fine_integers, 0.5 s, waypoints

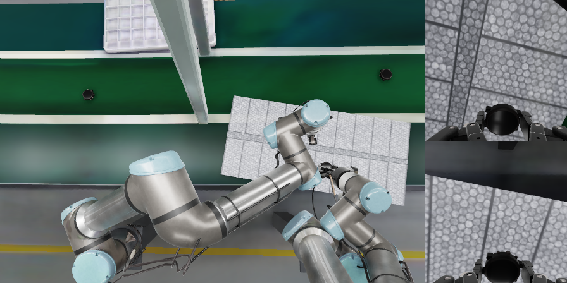R 313 -420 22, 29 0 -96, 0 100 0, 53. L 466 -355 33, 2 -29 -96, 100 7 0, 50. Camera 294 2 993, 13 3 -99, 0 -100 -3
31349,-42017,2233,-53,28454,-48,5338,46556,-35517,3291,19818,21312,-2949,5041

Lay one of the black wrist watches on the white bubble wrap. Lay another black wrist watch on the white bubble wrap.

31380,-42044,2199,40,28384,-44,1360,46584,-35822,2124,19869,21255,-2958,1017
